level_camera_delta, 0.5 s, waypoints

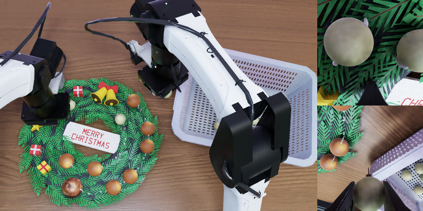R 92 677 340, 12 99 -6, 77 -5 64, 27. L -166 803 302, 10 99 -4, 99 -10 6, 0. Camera 833, 10 91 41, 99 -11 0

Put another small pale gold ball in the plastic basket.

R711480488508452505496 L497513498500500501500
